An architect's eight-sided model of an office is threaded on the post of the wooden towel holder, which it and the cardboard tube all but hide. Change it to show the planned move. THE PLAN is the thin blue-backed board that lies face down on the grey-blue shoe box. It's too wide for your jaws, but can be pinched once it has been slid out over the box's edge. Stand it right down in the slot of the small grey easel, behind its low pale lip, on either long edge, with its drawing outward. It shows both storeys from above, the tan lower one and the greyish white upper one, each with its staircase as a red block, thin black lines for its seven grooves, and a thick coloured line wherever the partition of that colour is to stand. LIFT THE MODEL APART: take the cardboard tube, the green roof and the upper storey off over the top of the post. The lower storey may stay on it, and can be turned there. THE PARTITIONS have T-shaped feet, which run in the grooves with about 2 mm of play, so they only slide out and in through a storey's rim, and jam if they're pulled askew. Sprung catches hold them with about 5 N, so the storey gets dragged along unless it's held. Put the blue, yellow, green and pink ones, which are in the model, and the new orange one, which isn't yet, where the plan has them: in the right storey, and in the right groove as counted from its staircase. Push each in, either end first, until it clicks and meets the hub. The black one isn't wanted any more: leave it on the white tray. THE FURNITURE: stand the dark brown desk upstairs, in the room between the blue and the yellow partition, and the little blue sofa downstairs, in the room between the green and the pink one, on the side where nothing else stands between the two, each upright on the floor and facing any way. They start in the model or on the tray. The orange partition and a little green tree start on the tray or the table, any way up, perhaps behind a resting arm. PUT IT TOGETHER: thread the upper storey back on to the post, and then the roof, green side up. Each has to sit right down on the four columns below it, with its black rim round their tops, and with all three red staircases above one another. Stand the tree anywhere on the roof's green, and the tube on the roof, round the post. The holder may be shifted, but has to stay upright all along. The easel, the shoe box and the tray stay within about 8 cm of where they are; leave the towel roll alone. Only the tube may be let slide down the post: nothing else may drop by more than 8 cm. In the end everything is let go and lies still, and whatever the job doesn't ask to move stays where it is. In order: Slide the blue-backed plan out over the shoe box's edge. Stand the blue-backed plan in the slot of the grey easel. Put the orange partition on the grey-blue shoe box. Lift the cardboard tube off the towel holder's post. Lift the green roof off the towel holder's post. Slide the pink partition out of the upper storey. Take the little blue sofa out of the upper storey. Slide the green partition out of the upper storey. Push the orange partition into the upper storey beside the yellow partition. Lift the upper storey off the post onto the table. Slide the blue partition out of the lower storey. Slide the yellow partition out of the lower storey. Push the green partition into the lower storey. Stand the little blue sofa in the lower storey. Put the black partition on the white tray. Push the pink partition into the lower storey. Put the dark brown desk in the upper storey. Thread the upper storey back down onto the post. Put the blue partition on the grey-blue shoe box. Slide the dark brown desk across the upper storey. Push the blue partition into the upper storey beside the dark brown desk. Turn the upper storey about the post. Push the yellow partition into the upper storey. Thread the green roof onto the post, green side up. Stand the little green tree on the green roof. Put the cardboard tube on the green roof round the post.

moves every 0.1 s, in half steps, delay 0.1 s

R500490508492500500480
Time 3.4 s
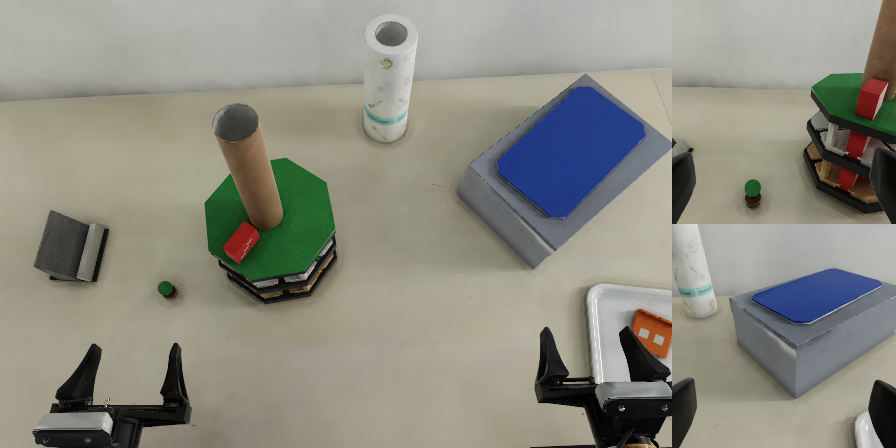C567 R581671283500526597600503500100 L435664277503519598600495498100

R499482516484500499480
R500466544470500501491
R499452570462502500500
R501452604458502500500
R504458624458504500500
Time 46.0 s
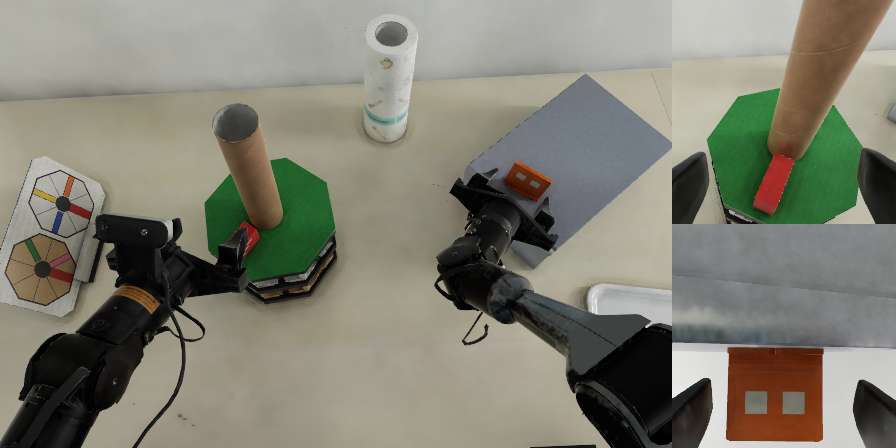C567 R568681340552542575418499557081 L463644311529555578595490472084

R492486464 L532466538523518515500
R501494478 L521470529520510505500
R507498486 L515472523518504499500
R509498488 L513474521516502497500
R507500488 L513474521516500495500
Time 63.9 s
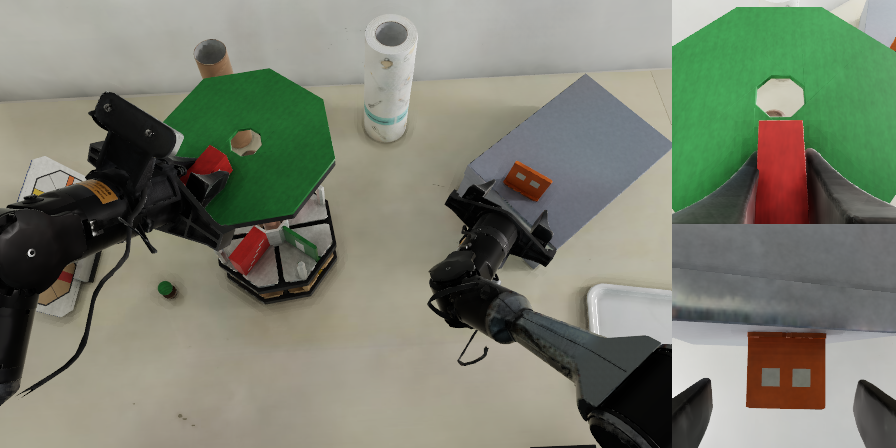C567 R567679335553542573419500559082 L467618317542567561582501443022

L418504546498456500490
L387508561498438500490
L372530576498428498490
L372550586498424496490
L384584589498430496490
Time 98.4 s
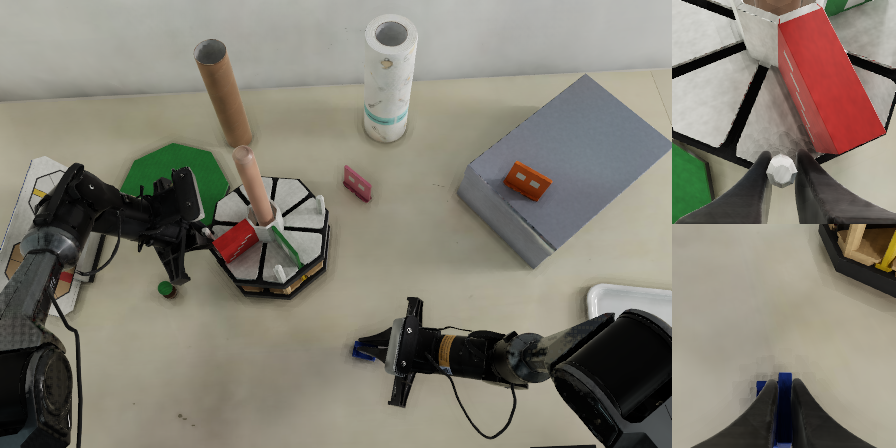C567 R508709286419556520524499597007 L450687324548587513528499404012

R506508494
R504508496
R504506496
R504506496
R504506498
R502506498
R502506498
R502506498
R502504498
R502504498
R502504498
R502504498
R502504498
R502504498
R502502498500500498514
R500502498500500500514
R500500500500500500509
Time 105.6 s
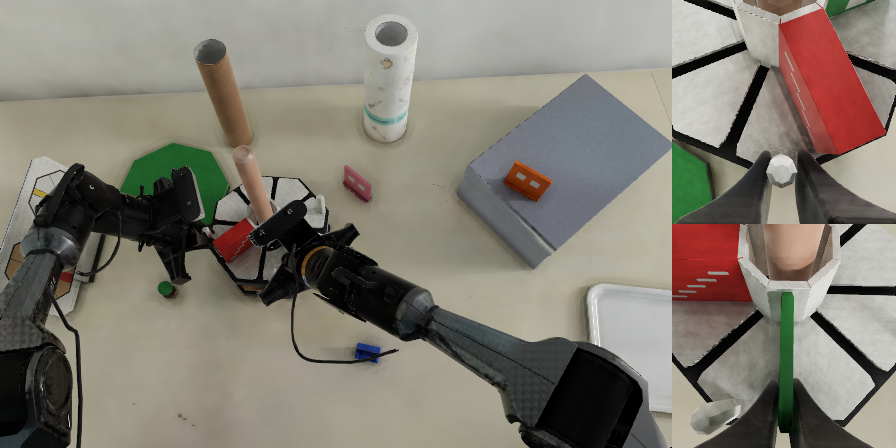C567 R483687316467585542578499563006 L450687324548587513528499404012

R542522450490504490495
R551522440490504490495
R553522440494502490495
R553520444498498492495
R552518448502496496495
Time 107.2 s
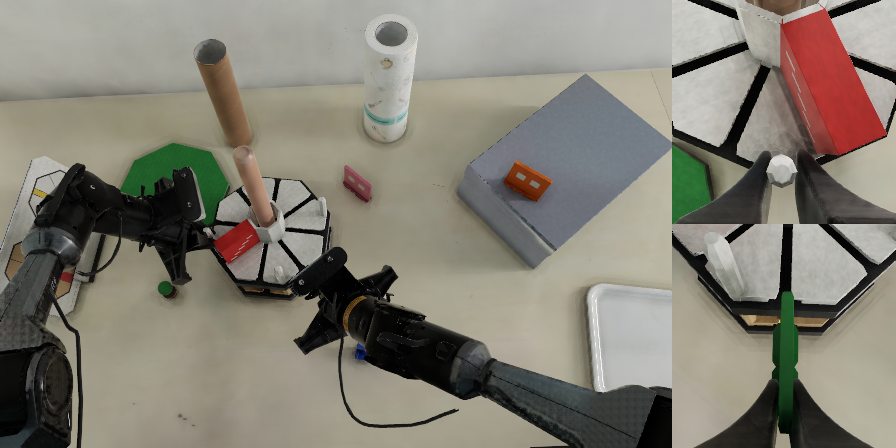C567 R496688301468585542577499563006 L450687324548587513528499404012

hold
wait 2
R498498492502498502495
R495498482504496502495
R486514453508478504495
R477528429512464507495
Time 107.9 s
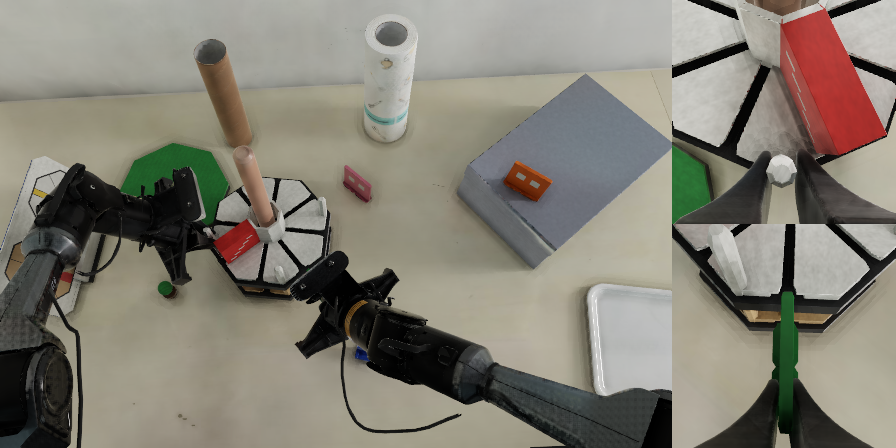C567 R496688298466584542575498566006 L450687324548587513528499404012

R472546407512446507495
R469556396510438508495
R471560395506434508495
R471560395500434508495
R478566415496444502495
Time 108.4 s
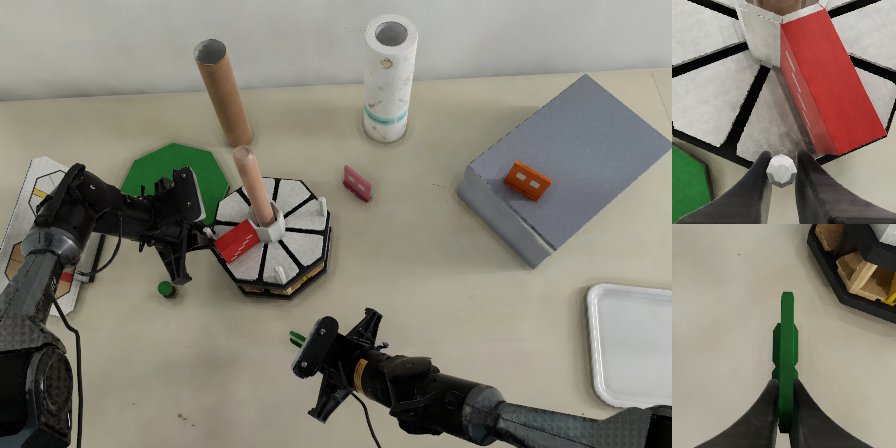C567 R490699278446579528542497591006 L450687324548587513528499404012

R485572435494456496495
R494568464494476490495
R497560484495490488495
R500544494496496490495
R496526500498500494495
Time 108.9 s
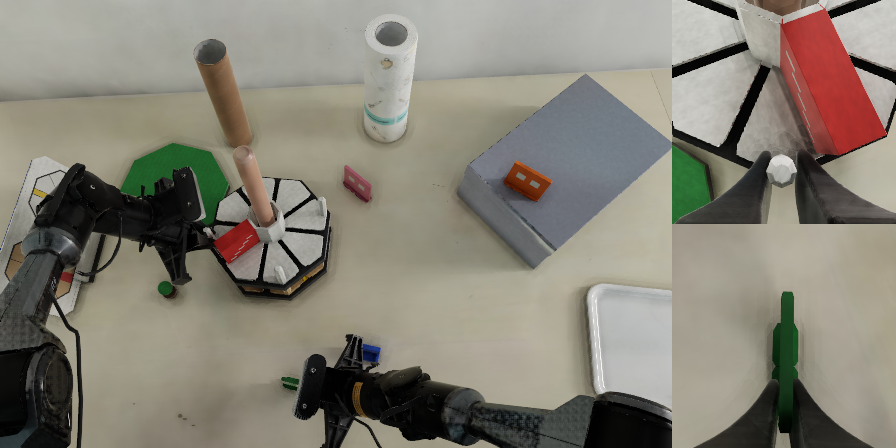C567 R488709270444582514523499597006 L450687324548587513528499404012

R502526498498500492495
R506526498498500492495
R506526498498502492495
R508526498498502492495
R508526498498502492495
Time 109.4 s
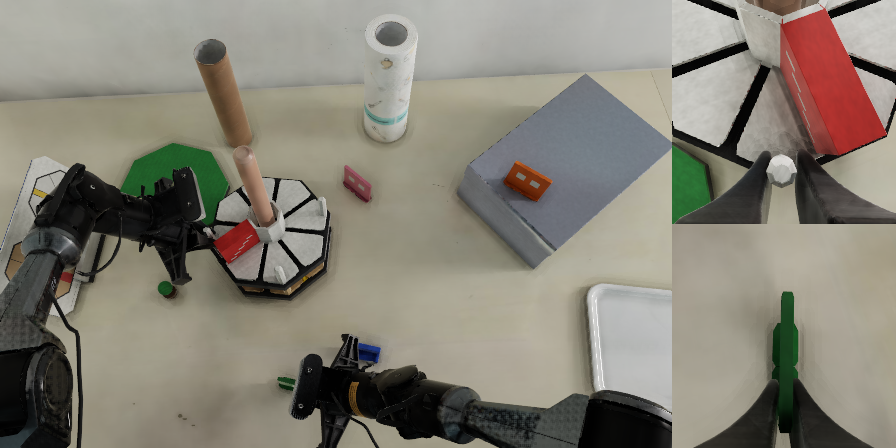C567 R487709270444581514523499597006 L450687324548587513528499404012

R508526498498502492495
R508526498498500492495
R510526498498500492495
R510524498498500492495
R512524499498502492495
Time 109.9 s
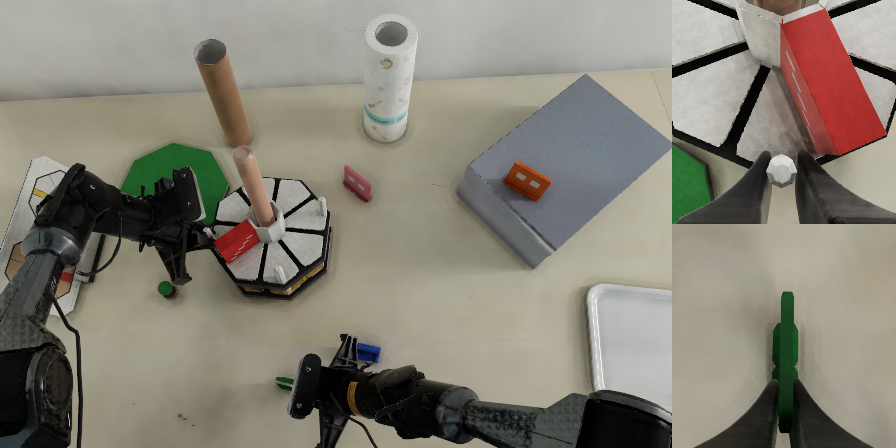C567 R487709270443581514523499597006 L450687324548587513528499404012

R512526499498502492495
R512524499500502492495
R512524499500500492495
R512524499498500492495
R512524499498500492495
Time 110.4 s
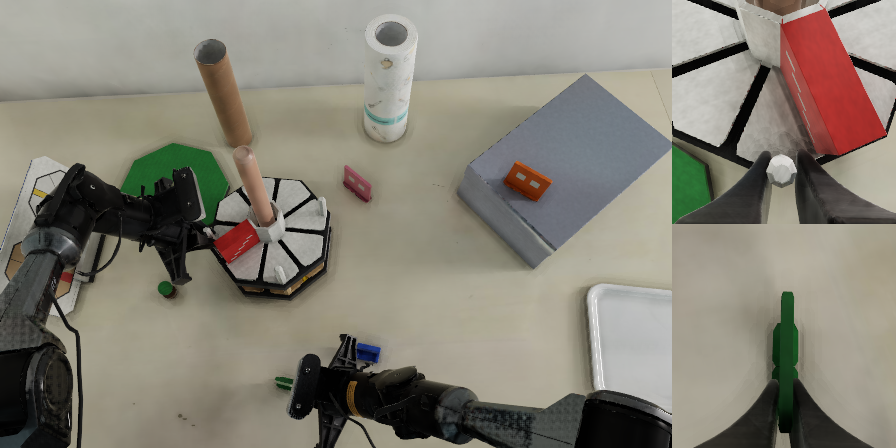C567 R486709270443581514523499597006 L450687324548587513528499404012

R514524499498502492495
R514524499498502492495
R514524499498502492495
R514524499498502492495
R514524499498500492495
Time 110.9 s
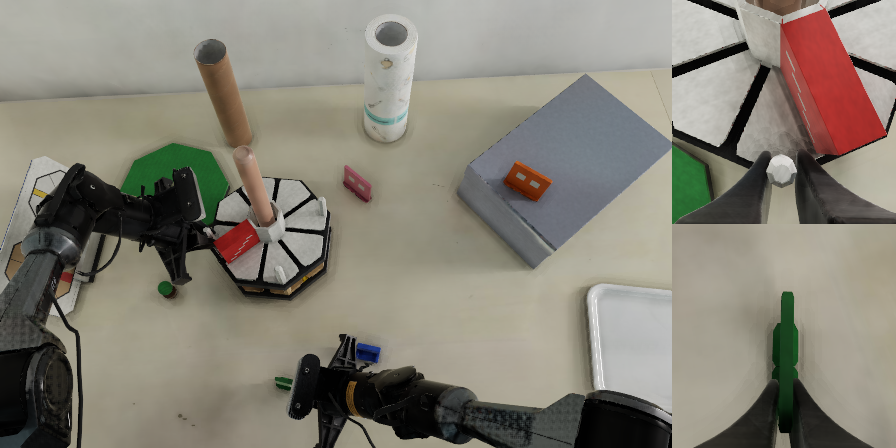C567 R486709270443581514523499597006 L450687324548587513528499404012

R514522499498500492495
R512520499498502492495
R510514500498502492495
R508510500498502492495
R508508500500502492495
R506506502500502492495
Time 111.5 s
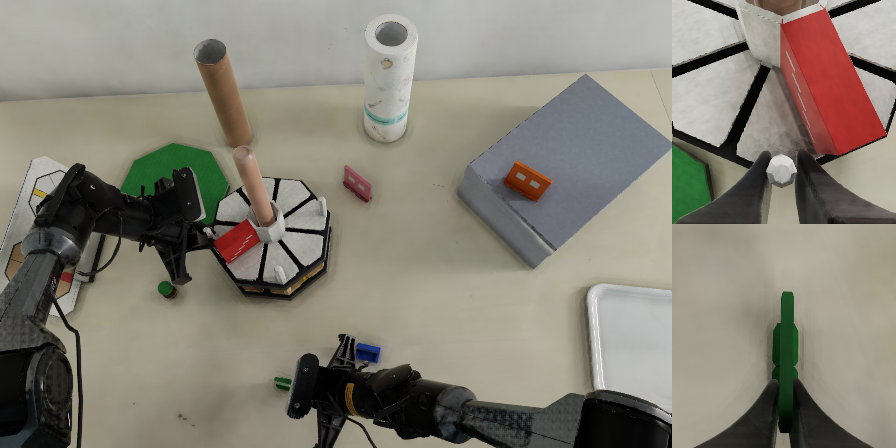C567 R486709270444582513523500597006 L450687324548587513528499404012

R506506502500502494514
R506506502500502494512
R506506502502500496508
R502498504
R500494506
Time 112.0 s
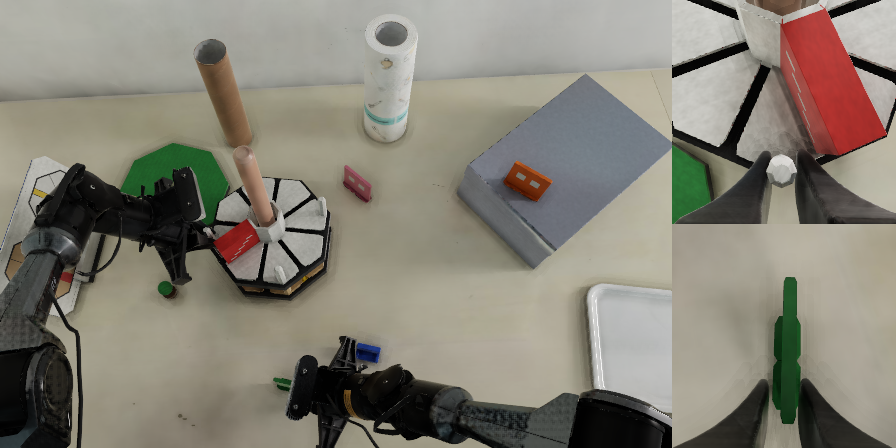C567 R487711269447584513523500597017 L450687324548587513528499404012

R500494506
R506486504
R512476501502502504500
R528452497504502510500
R542432496505502514500
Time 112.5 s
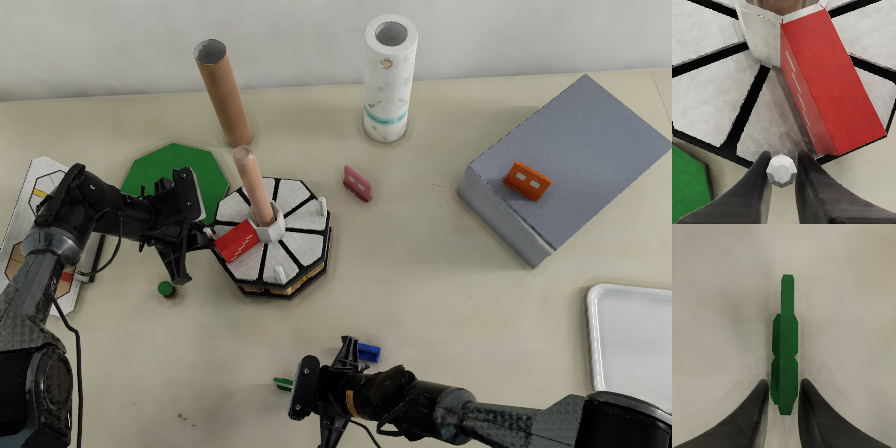C567 R489708269446583514523499597017 L450687324548587513528499404012

R563426515513510513500
R578426536520518509500
R599440571526530497500
R612452595529538487500
R621462608525542479500
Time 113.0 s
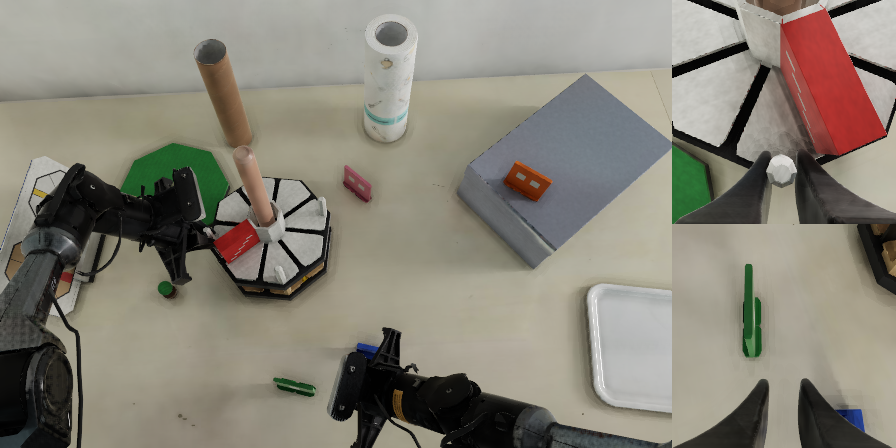C567 R505694276446578532535486593017 L450687324548587513528499404012

R625466610517540475500
R629468602507538472500
R626464596501536474500
R624456592495532478500
R624452590491530482500
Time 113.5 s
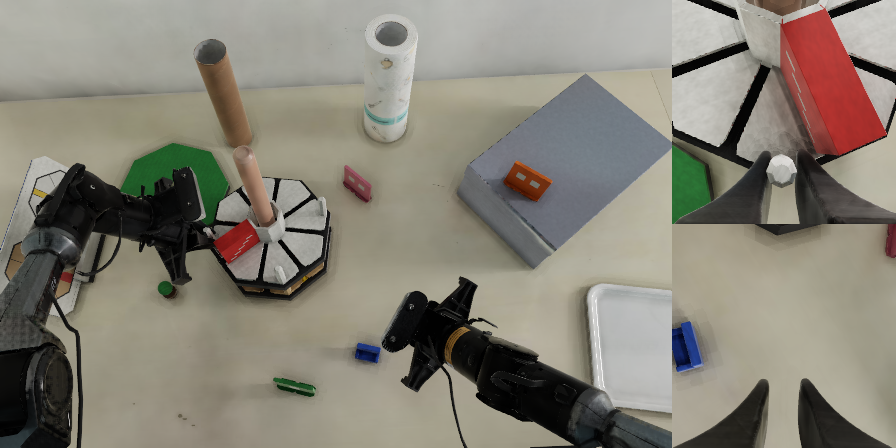C567 R532689298476585547555472579017 L450687324548587513528499404012

R624446584486522489500
R622442582482518497500
R618436581484510507500
R612436581485504513500
R612442583491496522500
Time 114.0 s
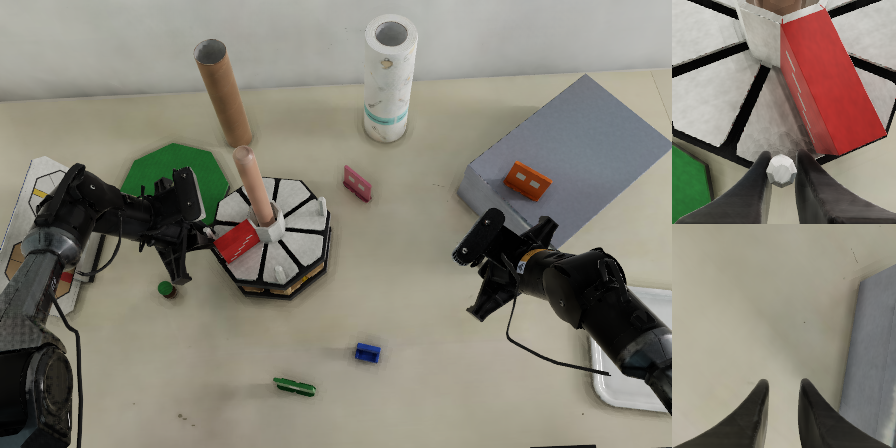C567 R559678315484591539566480573017 L450687324548587513528499404012

R610444585497490526500
R606456587506482534500
R602468589510480541500
R577486574512480539500
R551496556510482535500
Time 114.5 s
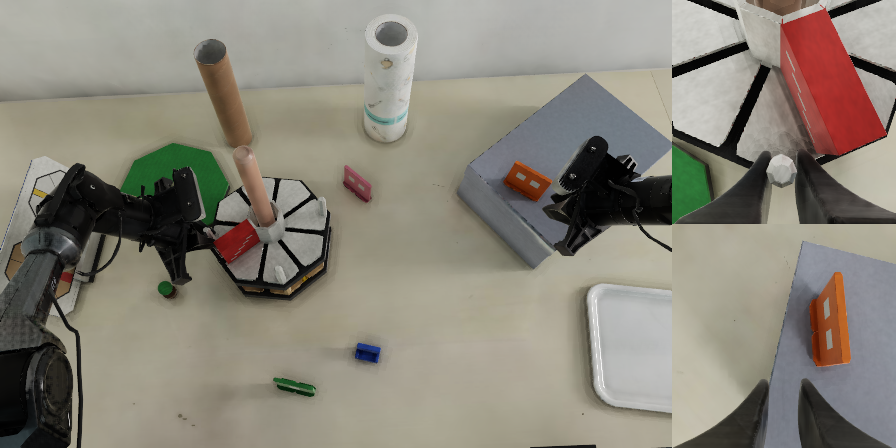C567 R582672333461584537563495578017 L450687324548587513528499404012

R525496531507488522500
R509492516505494512500
R504488508504498504500
R504488506
R504490506
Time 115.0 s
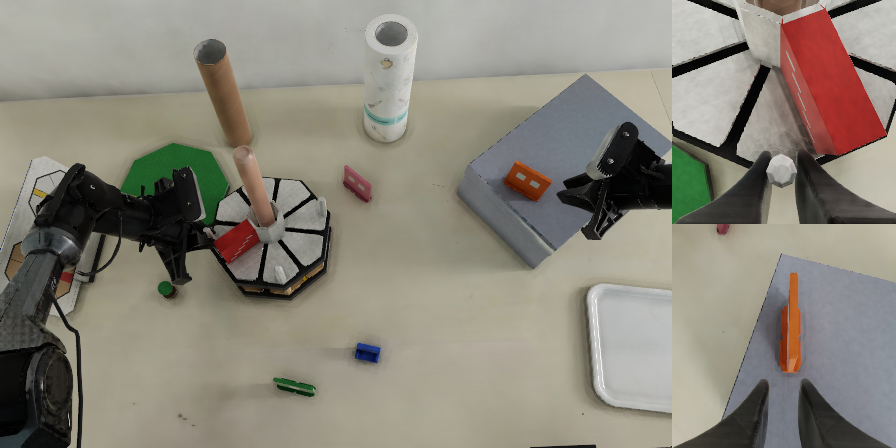C567 R584673337451580536559500581017 L450687324548587513528499404012

R504492504
R504492504
R504494504
R502496502
hold
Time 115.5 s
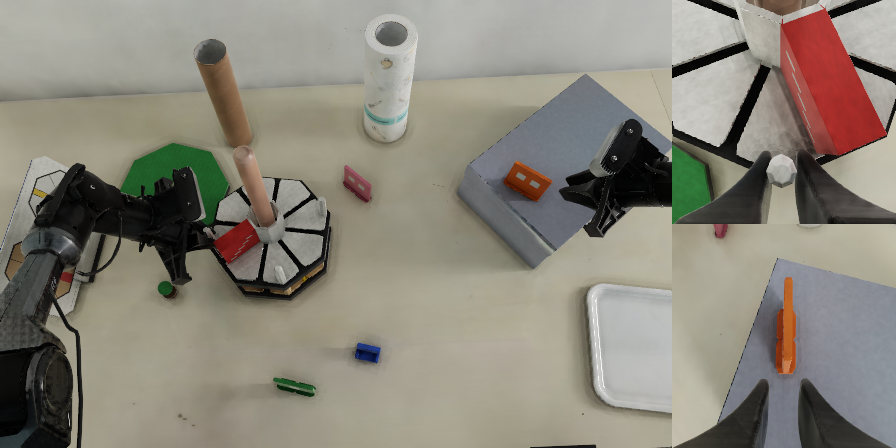C567 R585672337451579537559499581017 L450687324548587513528499404012

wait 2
R494510504
R490518510
R481536517
R473550525
R467556527
R465556524
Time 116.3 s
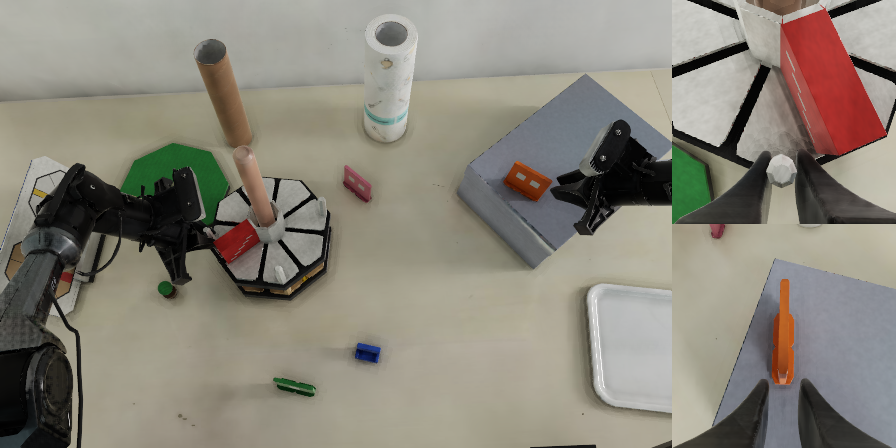C567 R582678340450579537559500581017 L450687324548587513528499404012

R473544519
R479534513
R490518504500502500483
R496506498500502500483
R498504498500502500495
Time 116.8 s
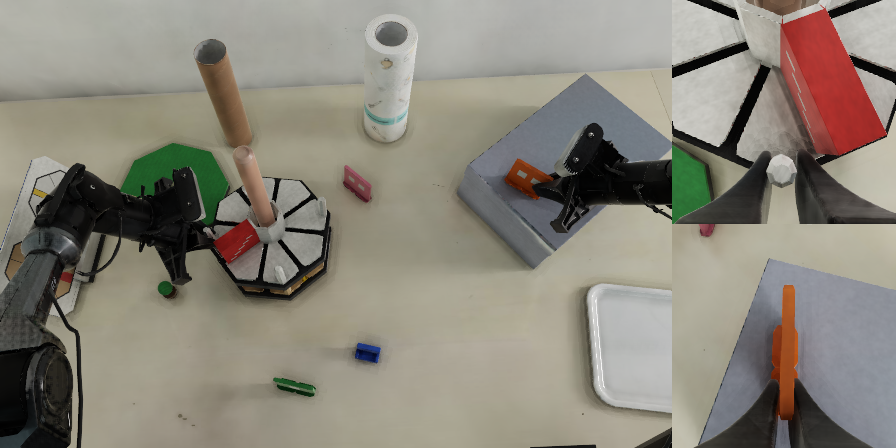C567 R578683343450578537559499580006 L450687324548587513528499404012

R498504496500500498495
R496496496500500498495
R496488496
R496470496
R496452496
R496448496
R496454496
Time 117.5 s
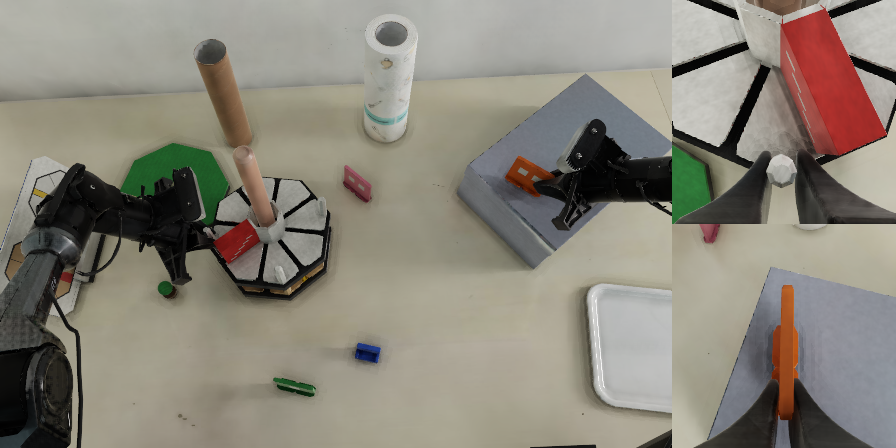C567 R578678343450578537559500580006 L450687324548587513528499404012

R496472496
R498484496
R498490496
R498490498
R498490498
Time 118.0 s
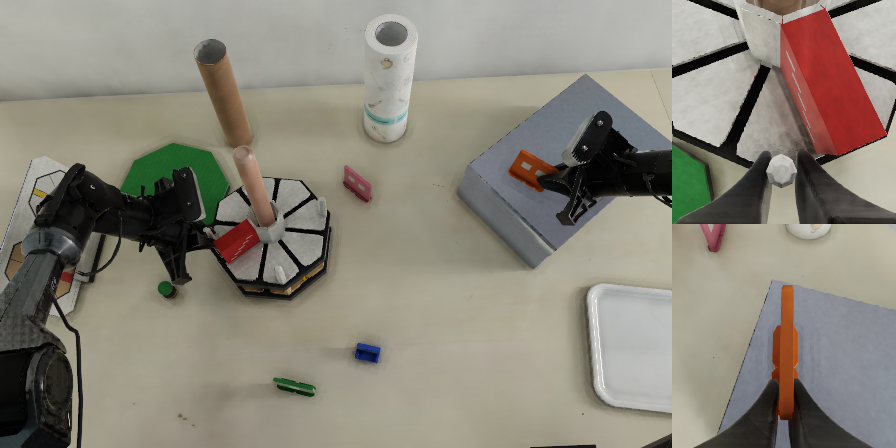C567 R578676343450578537559500580006 L450687324548587513528499404012

R498490498
R500492498
R500494498
hold
hold
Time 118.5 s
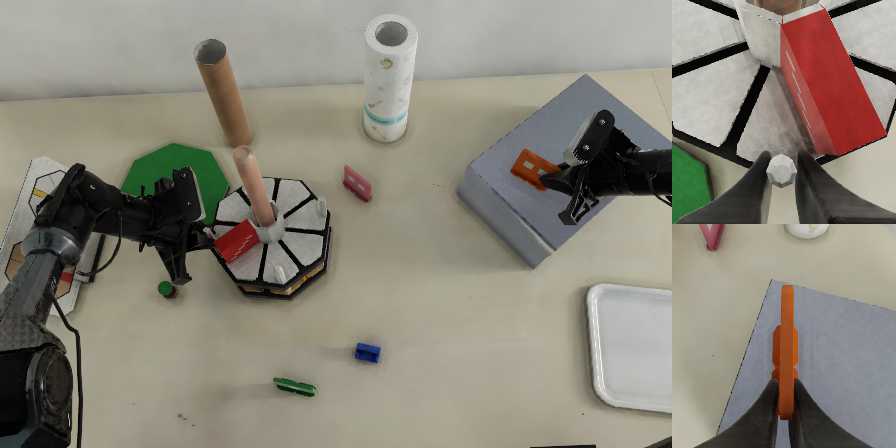C567 R579675343451579537560499580006 L450687324548587513528499404012

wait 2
R480502493496502498495
R464504488490502494495
R427510473485508487495
R402516459479512481495
R384518451479516479495
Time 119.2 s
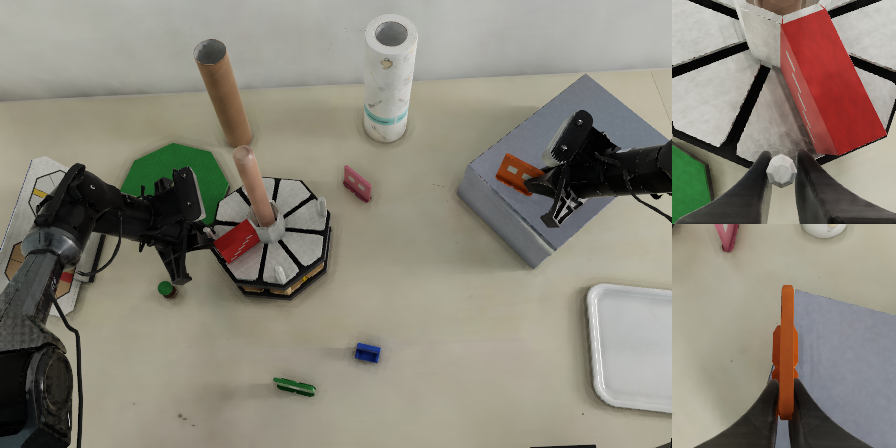C567 R567674339456584531560502580006 L450687324548587513528499404012

R380518448483518479495
R382520445489522481495
R384518443495522484495
R385518439501522488495
R387516437504522490495
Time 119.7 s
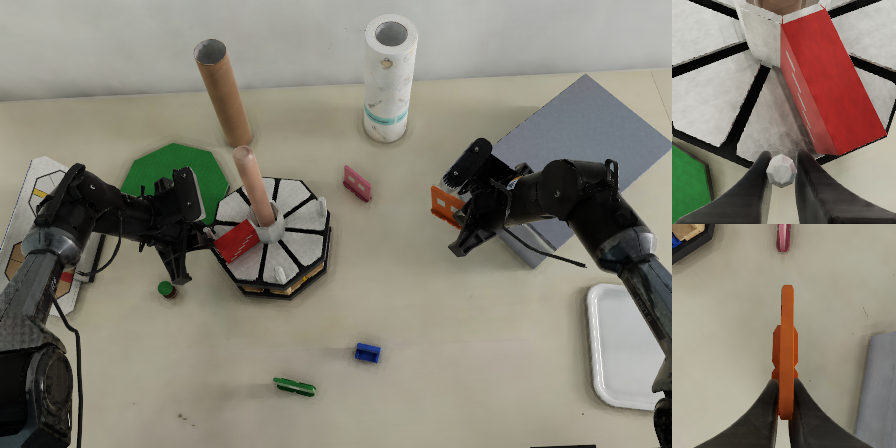C567 R540677325471592526568500573006 L450687324548587513528499404012

R387516435508520496495
R387516433512518501495
R387514431514516509495
R385514429515514513495
R387514429517510519495
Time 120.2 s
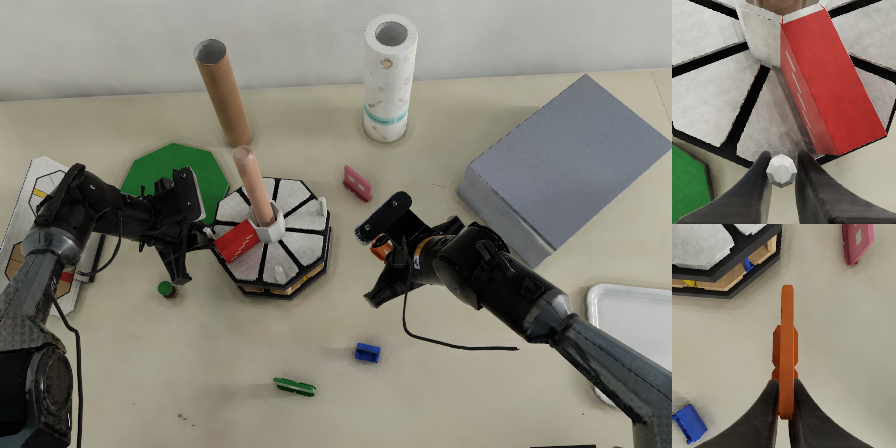C567 R515680309476591535576496565006 L450687324548587513528499404012

R389514429517508523495
R412512444513504521495
R434512457509502516495
R461516482504500508495
R480520501
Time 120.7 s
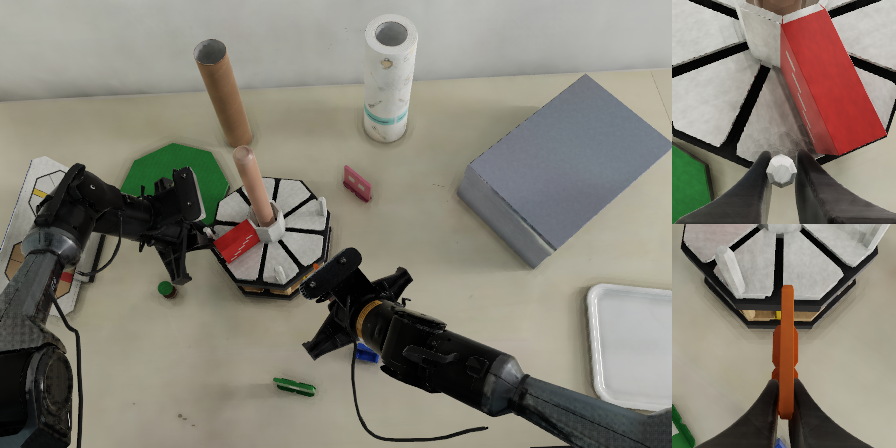C567 R498680297467583544579499561006 L450687324548587513528499404012

R483520515
R479518523
R477512525
R481510523
R487508515
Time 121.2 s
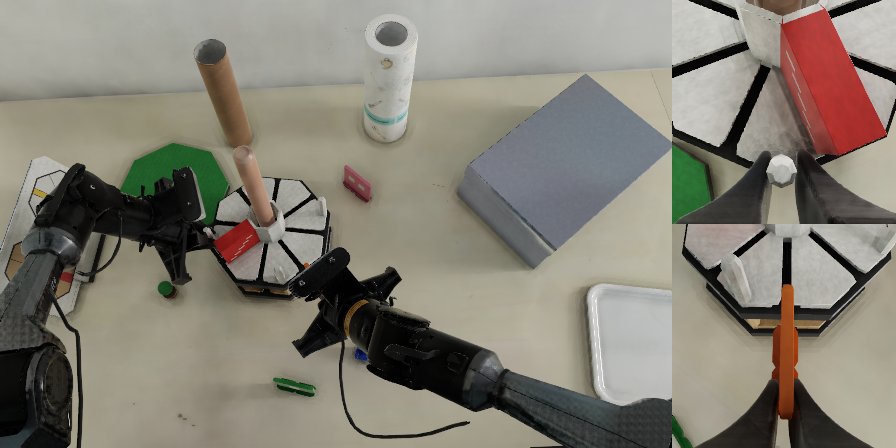C567 R496682300468584544579498562006 L450687324548587513528499404012

R491508512
R494508508
R494508508
R492508508
R494508508
R494506506
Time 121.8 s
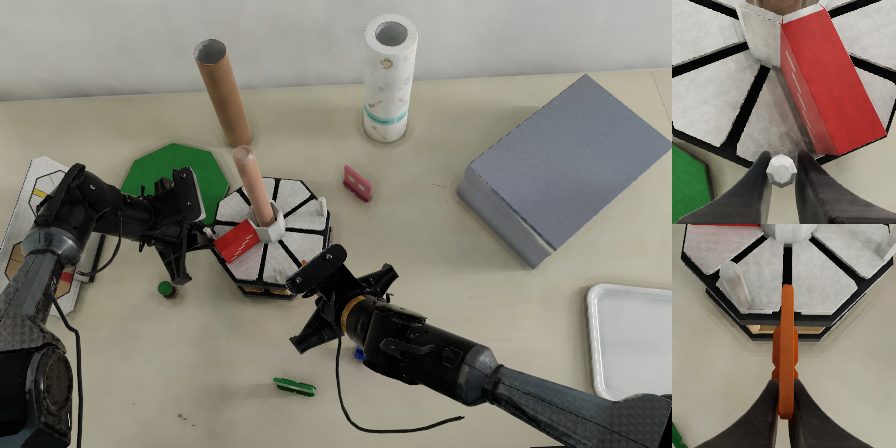C567 R495683301467584544579499562006 L450687324548587513528499404012

R496502504
hold
hold
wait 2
R500504502500500500509
R498506506
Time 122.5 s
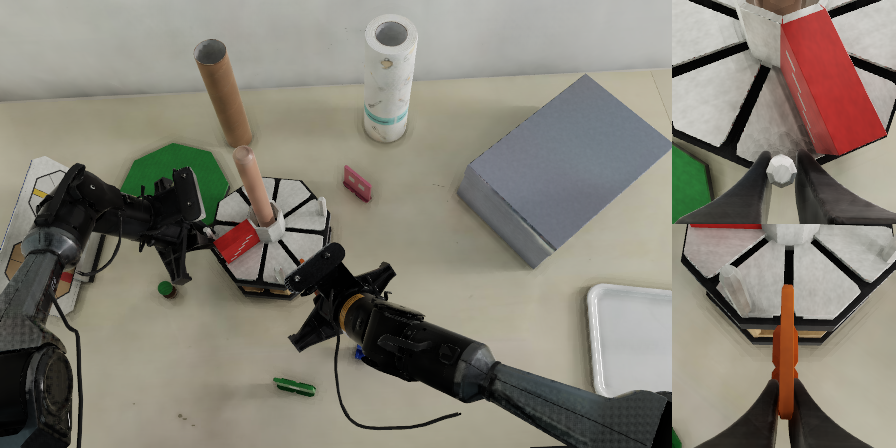C567 R494683301466584543578499562006 L450687324548587513528499404012

R496512510498502500500
R493514512
R494514510
R496510508
R498506504
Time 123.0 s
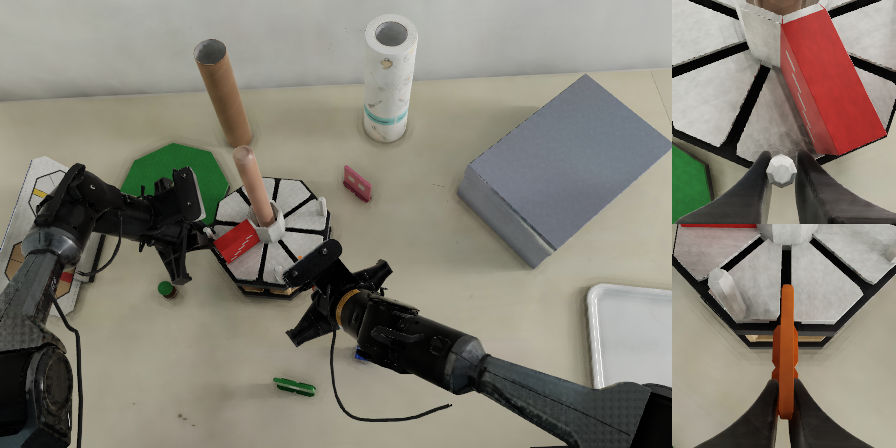C567 R493686303467584543579500561006 L450687324548587513528499404012

hold
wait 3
R500504500
R498506502
R498510502
R500512502
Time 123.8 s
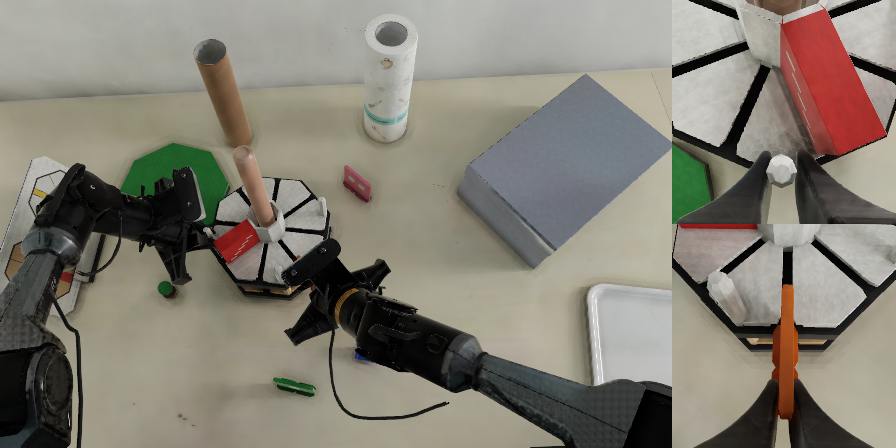C567 R493686303466584543579500562006 L450687324548587513528499404012

R500512504
R498510508
R493510516
R489508522
R483506525
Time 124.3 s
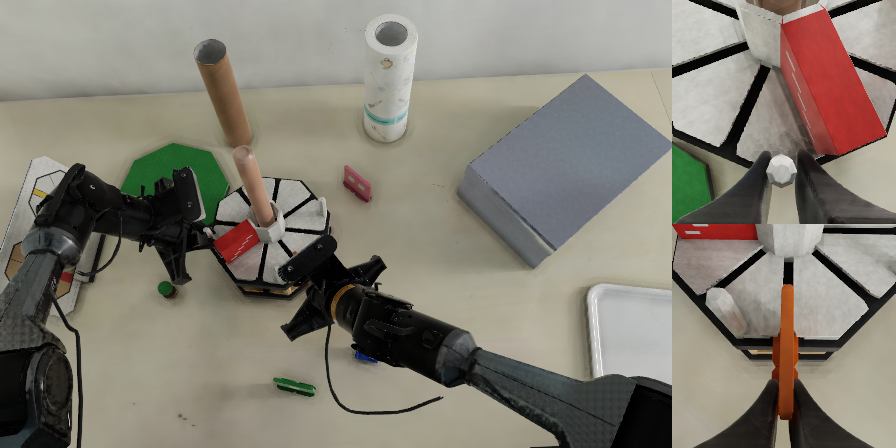C567 R490687306465583544579500562006 L450687324548587513528499404012

R483504527
R481504531
R476504533
R476504535
R472504537
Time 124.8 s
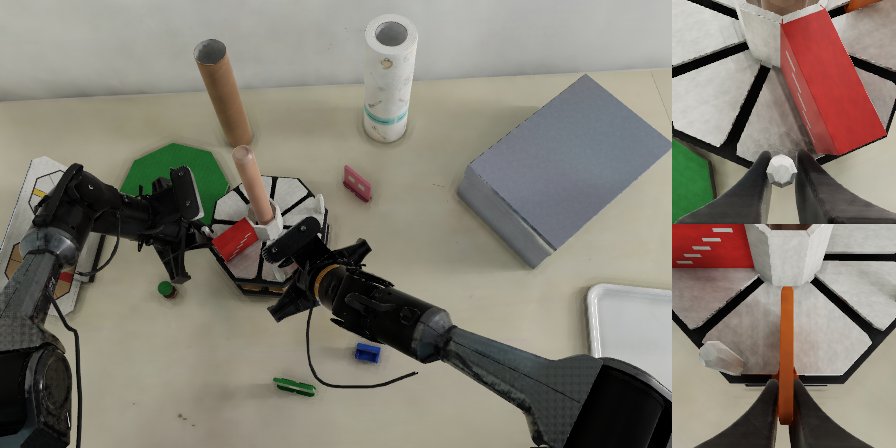C567 R486687312467584543578499562006 L449687325547587515531500405012

R474504533 L508500494
R479504525 L510500490500506498490
R489504512 L510500492500506498490
R496504504 L508500492
L506500492
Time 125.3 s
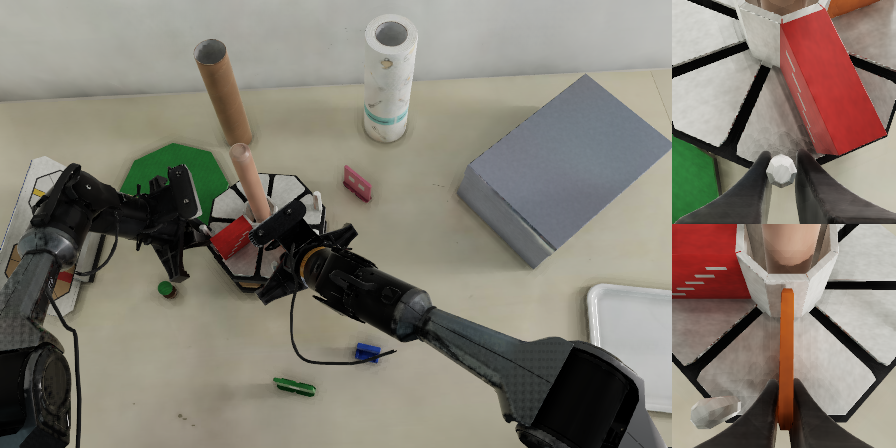C567 R482687317466584543578499562006 L449687325547587515530500405012

L504500494
L504500494
L504500494
L504500494
L502500496
L502500496
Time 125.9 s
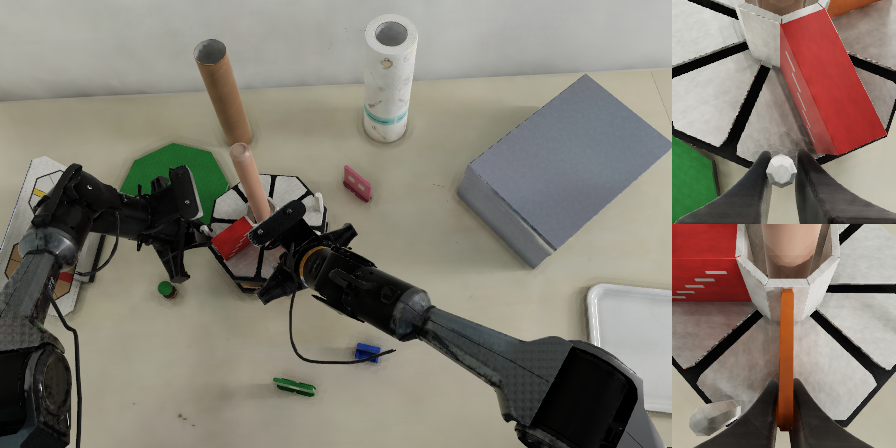C567 R482687317467584543579499562006 L449687325547587515530500404012

L502500496
L502500496
L502500496
L502500496
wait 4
R500500500500500500514
R500500500500500500511
R500498500500500500505
R500492500 L489500514502492502490
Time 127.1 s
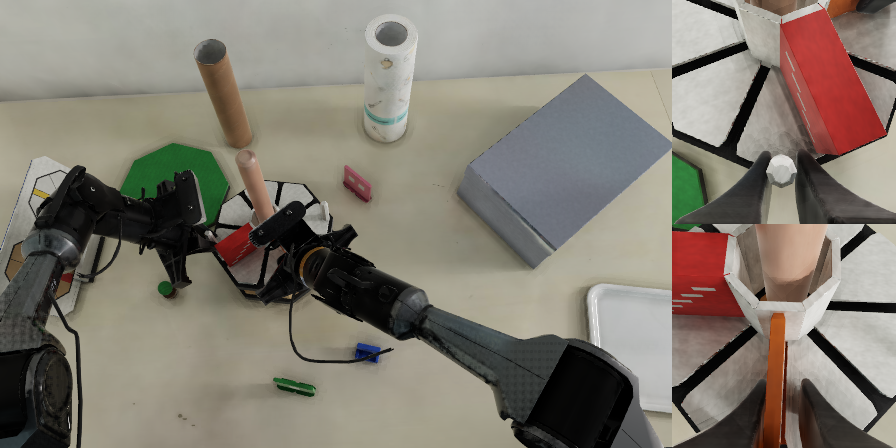C567 R482689317468585542579499562017 L452687322549586511525498403013

R500490500 L485500517502490504490
R500492500 L487500515502492504490
R502484496 L487500515502492502490
R506478492 L487500515504492502490
R515458481 L487500515504494502490
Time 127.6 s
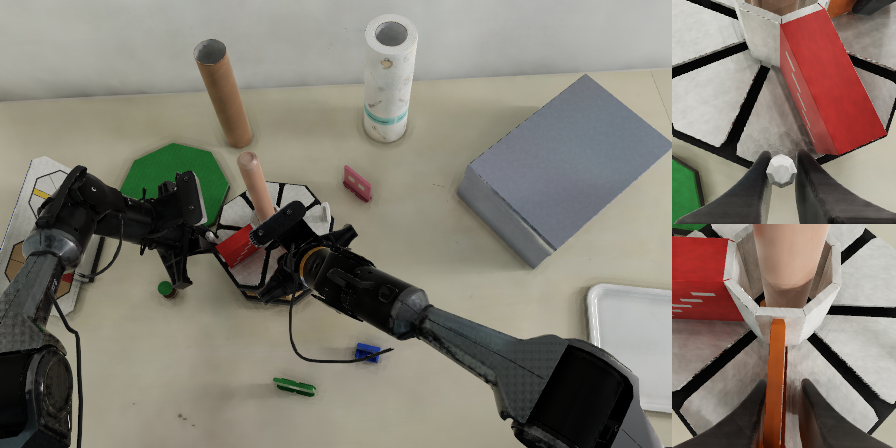C567 R482688317467584543579500562017 L452687322549586511526498403012

R525444469 L489500514504494502490
R532440463506500500516 L496500504502486502490
R536444464512498501516 L498500496502478502490
R529460477528490509507 L507500480502458502490
R524472493539482516500 L514502465502444500490
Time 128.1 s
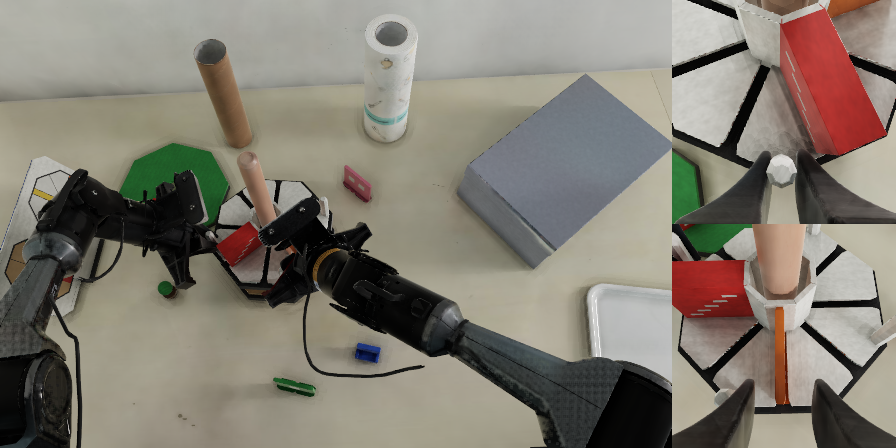C567 R488675313464580548579499561033 L452687322547587516536498407012

R516484499541470524500 L522502457500432498490
R512488499537460528500 L528502455500428496490
R522484497527456529500 L534500460500432496490
R536480496517456527500 L538500462500438496490
R536478494509464520500 L538500468500446498490
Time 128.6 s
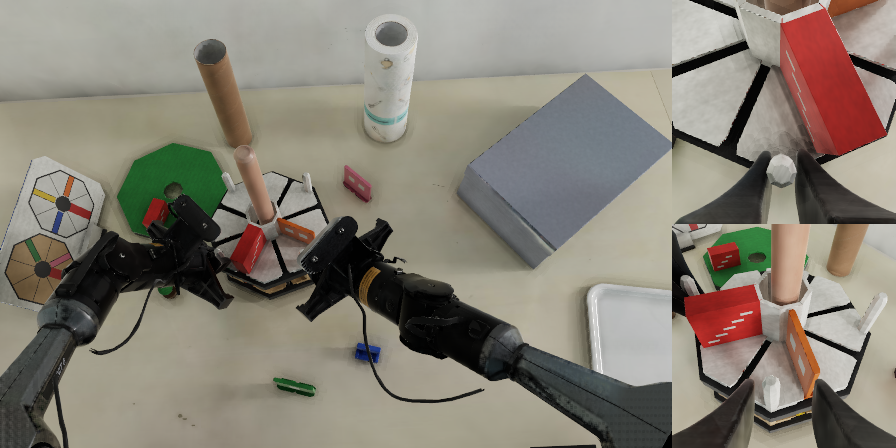C567 R493672315438557553563497577033 L456687314533587537576499435012

R533482489501472512500 L535500470500454498490
R519490489500482504500 L531500475500462498490
R511498488498492500500 L529500477500466498490
R504504490 L527500479500470498490
R504504492 L527500481500472498490
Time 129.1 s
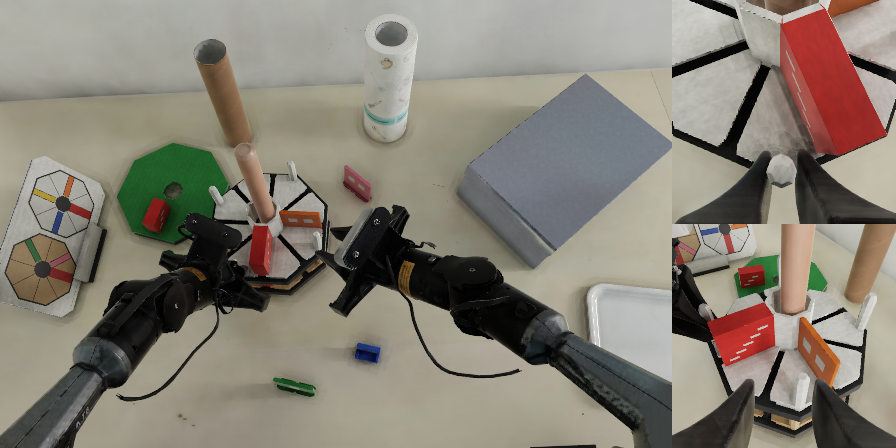C567 R496669315429553546554500584033 L462687311520586546592499461012

R504506494 L525500481498472498490
R504504494 L525500483498472498490
R504504494 L527500483498470500490
R502504496 L527500485498470502490
L523500489498474502490
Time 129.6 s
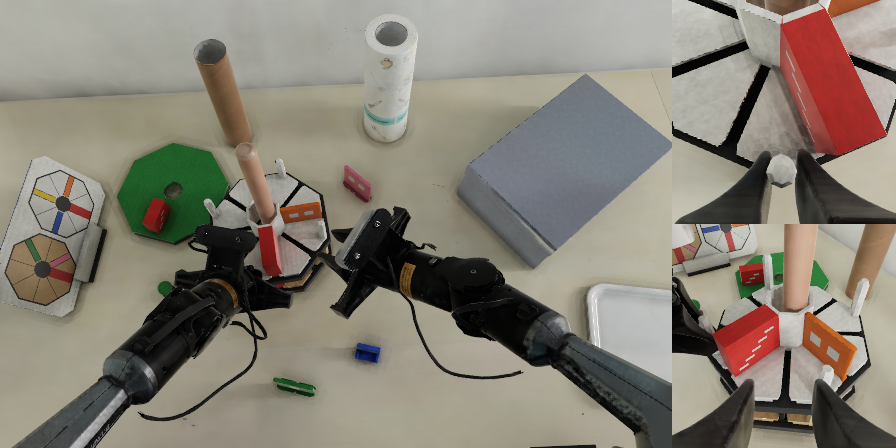C567 R496669314429553546554499584033 L468687309511586549599497483012

L516500493500480502490
L508500496500490502514
L504500496500496502510
L502500498500500502507
hold
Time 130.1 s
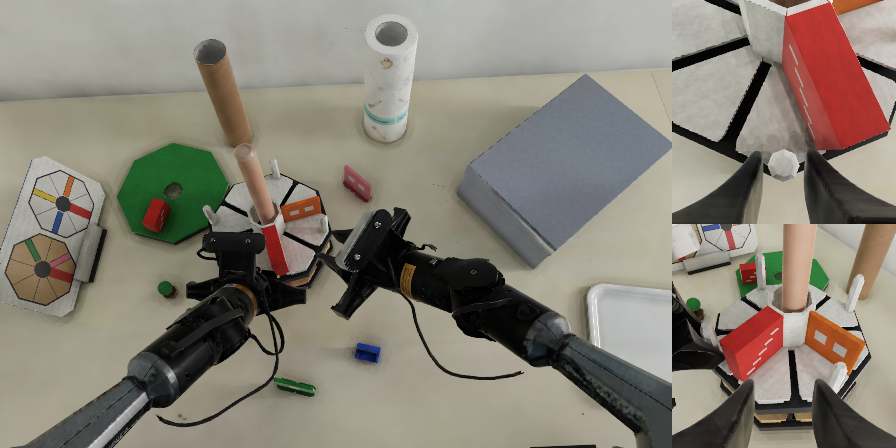C567 R496669314429553546554499584033 L469687308506586550600497494022

hold
L502496498500506504500
L500484490500504504500
L499470484
R492500500498508500500 L493440470
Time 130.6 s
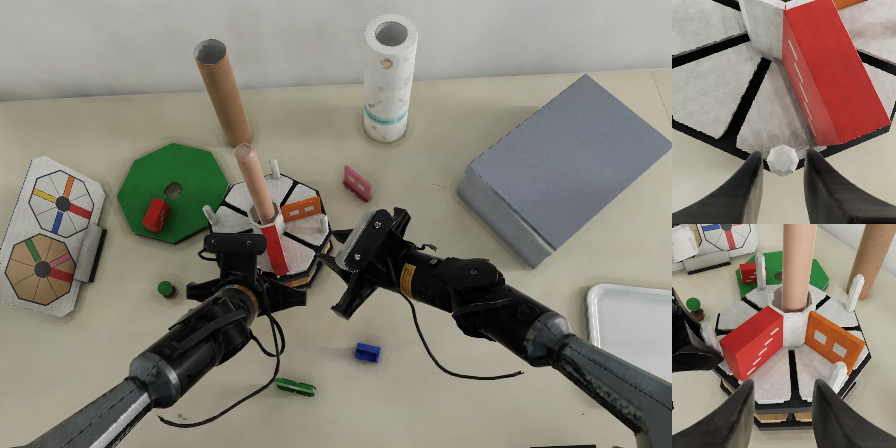C567 R496669314429553546554499584033 L469687307504587549600500492022

R482502499498516498500 L488416457502498496500
R466502498496534496500 L456412464506486494500
R462504498490540492500 L425420475508476492500
R464500502496540498500 L439450485506480494500
R458510500498550500500 L416462504508470494500
